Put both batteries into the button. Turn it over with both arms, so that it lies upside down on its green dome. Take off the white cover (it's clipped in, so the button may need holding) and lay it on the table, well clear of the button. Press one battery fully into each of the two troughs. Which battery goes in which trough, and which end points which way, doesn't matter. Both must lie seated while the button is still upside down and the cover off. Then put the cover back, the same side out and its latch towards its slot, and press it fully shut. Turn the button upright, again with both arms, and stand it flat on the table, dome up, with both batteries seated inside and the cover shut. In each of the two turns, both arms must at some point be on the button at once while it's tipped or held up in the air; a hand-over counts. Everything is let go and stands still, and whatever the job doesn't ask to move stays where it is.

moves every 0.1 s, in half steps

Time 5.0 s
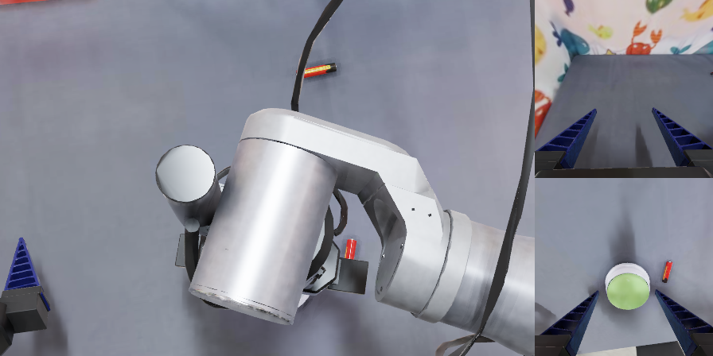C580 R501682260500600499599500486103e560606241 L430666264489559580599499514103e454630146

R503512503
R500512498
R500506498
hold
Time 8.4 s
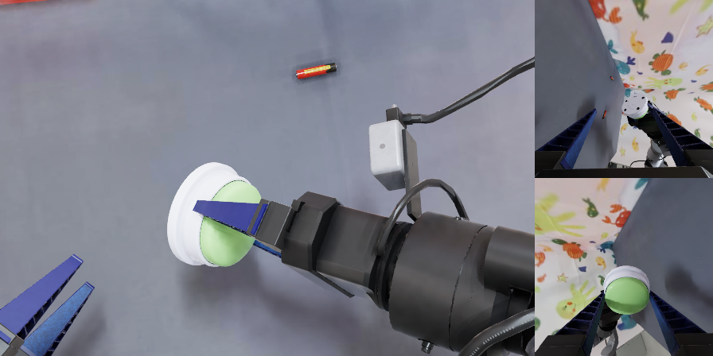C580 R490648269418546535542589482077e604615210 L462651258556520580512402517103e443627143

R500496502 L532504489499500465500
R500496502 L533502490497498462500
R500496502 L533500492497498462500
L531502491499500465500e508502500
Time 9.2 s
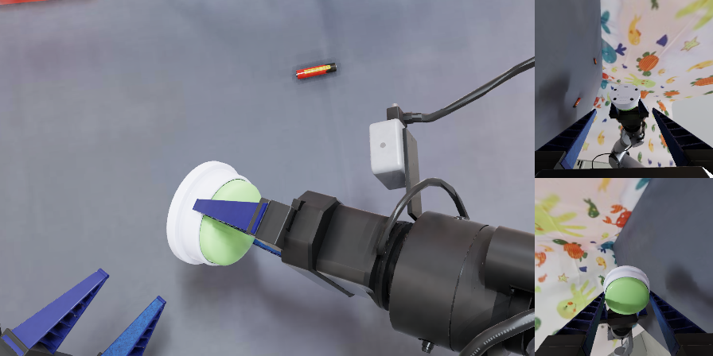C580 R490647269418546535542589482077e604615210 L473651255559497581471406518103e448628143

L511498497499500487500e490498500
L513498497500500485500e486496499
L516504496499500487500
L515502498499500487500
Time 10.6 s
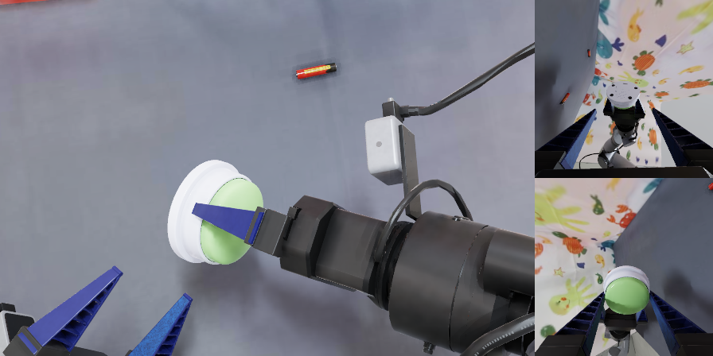C580 R491647269418545535547588495077e604614212 L477650256558489581459411517103e447628145

R499500498530484487490 L513500516e487500511
R499502498530484487490 L513500516e483498510
R499500496528482486490 L515502514
R500500498528482486490 L515498516
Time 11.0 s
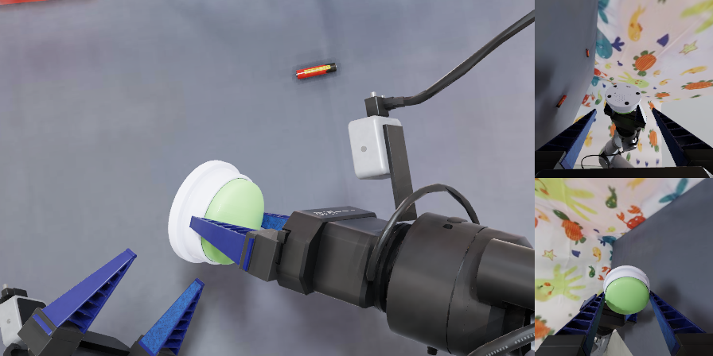C580 R491647269418545536554582520077e606611215 L480650260558489581458411518103e445628147

R499500498530482489490 L513498516
R499500498530484487490 L513498516
R499502498528484486490 L512500517e489498512
R497500495528482488490 L512498517e486498513
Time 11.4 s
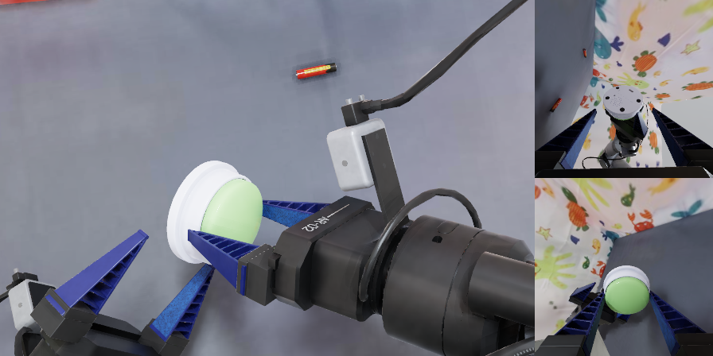C580 R490647269418545535557569544077e607609217 L482649263558489581458411517103e445629150

R500502498530482487490 L513502514
R499500498530484487490 L513500516
R499500498530484487490e500496506 L513498516
R499500496528482486490 L513498516
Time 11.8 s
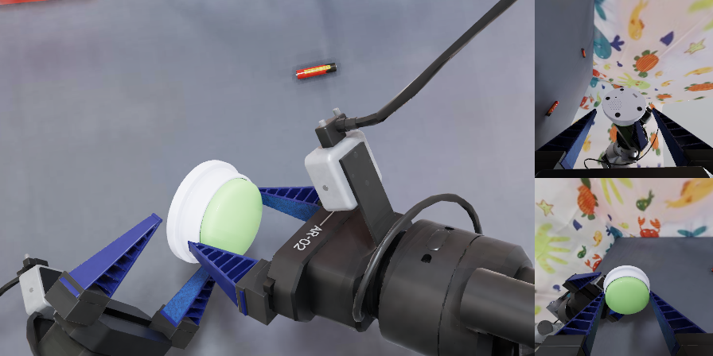C580 R490646269418545536556552564077e608607219 L485649266558489581459411517103e445629152

R500502498528482486490 L513498516
R499500498516490492490 L508500510e485498509
R499502498514492493490 L508500508e484496508
R499500498518490492490 L508504508
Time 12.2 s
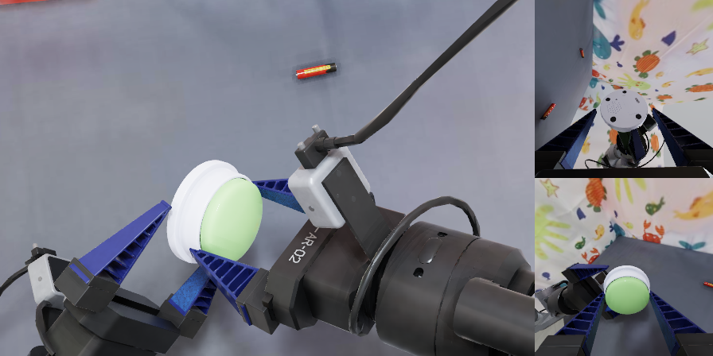C580 R490646269418545536554538575077e608605221 L487648269558489581458411518103e443629154

R500500498518490492490 L510500511
R500502498516488492490 L508500510
R500502498518488492490 L508498510
R500502500518490492490e500500500 L508500510
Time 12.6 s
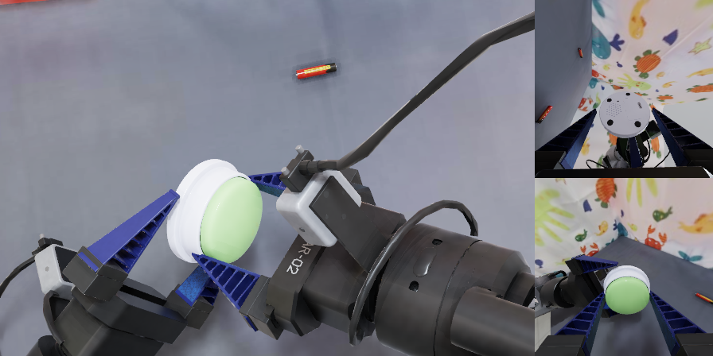C580 R490646269418545535549524584077e608604222 L488648271558489581458411517103e444629156

R500504498512494495490 L506500508
Le489498503
Le487496501
L500504498
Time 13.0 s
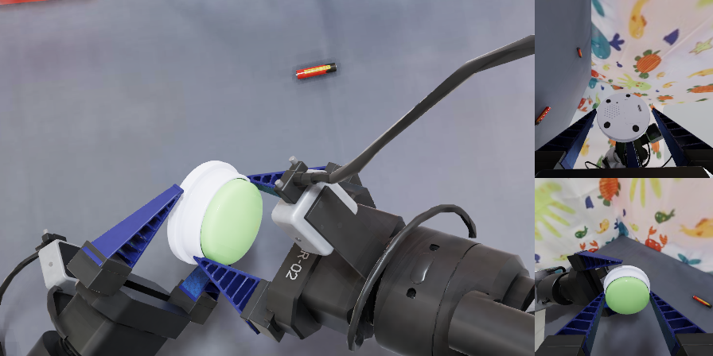C580 R490647269418545535548520585077e608605222 L489648272558489581458411518103e443629157

hold
hold
hold
hold
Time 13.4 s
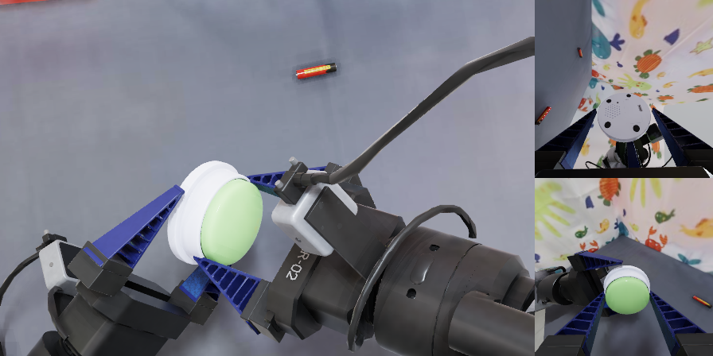C580 R490647269418545535548520585077e608605222 L489648271558489581458411518103e443629157

L500500500498500500472
L500500500500500500472
L500500498500500500484
L500500498500500500488
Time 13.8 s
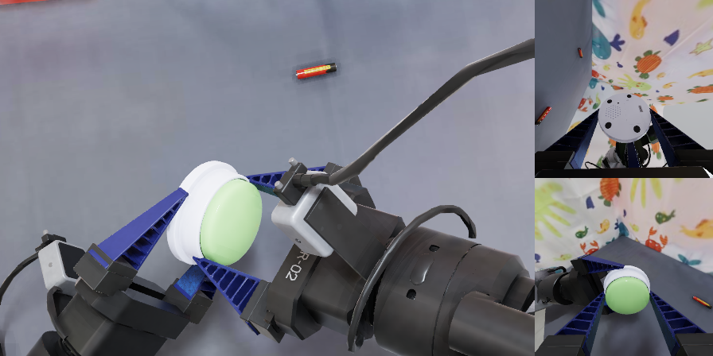C580 R490646269418545535548520586077e608605222 L489648272558489581458411518088e443629157

L500500498500500500488
L500500500500500500488
L500500500
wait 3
R500500500500500500516
R500500500500500500516
R500500500500500500511
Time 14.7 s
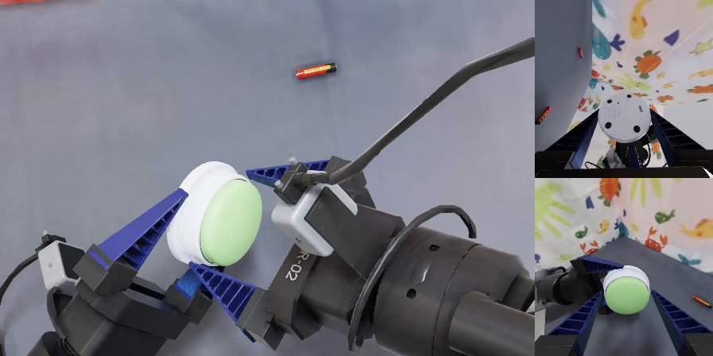C580 R490646269418545535548520585091e609604222 L489648271558489581458411518088e443629157

hold
hold
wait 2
R526486488
R549474477
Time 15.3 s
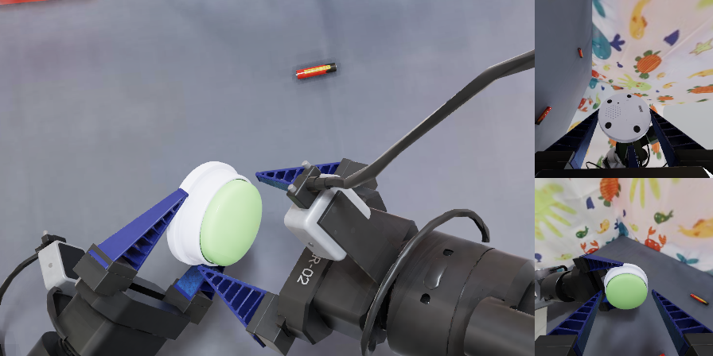C580 R494645268418545536548520585091e611603221 L489648271558489581458411518088e442629157

R544476480
R534480480493506496500 L502504499506500516490
R536482478488512491500 L503510497511500532490
R528486480486516490500 L501512494512500534490
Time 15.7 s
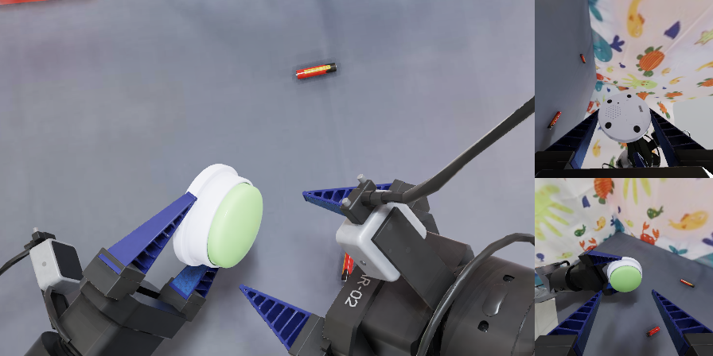C580 R502642264423551538555523580091e617598217 L489650271559494580472405513088e441628156

R518494484484518490500 L501512494514500534490
R510496486482518489500 L501514494514498534490
R507494489482518489500 L501512494512498534490
R503494488484518490500 L501512494512498536490e480492489
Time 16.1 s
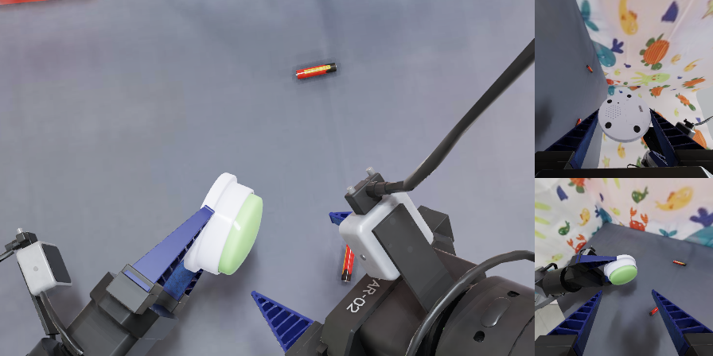C580 R506642261434563540568528568091e613602219 L489653270559501581498400503088e439627154

R503496488484516490500 L501510496514500536490
R501498488484516490500 L503512495512500534490
R502500490484518488500 L501512494512498534490
R501500488483518487500 L502514492514500534490
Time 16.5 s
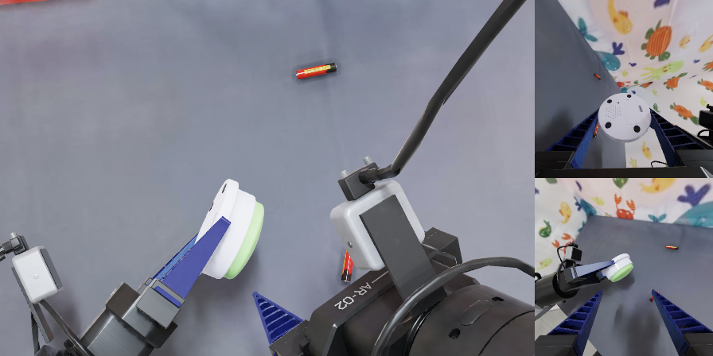C580 R507643259446574540580529553091e605606225 L489655269557509582525403493088e436626152

R499500489482516489500 L501512494514500534490
R500504492484516490500 L501514496512498534490
R501506494484518488500 L503512495514500534490
R498508493483518487500 L503514495514500536490
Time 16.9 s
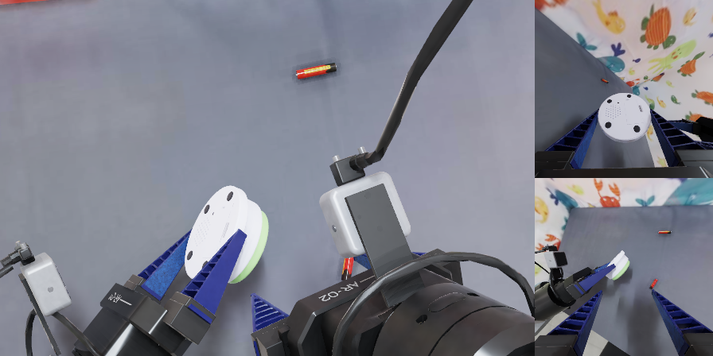C580 R508644257458583536588528537091e594608231 L489659268553515583549414484088e433625150

R495508495482518489500 L501516494512498536490
R494512499483518487500 L503514495514500534490
R492514500483518487500e460472546 L505512495514500534490e482492506
R484520504483518487500e463464548 L503514497512498534490
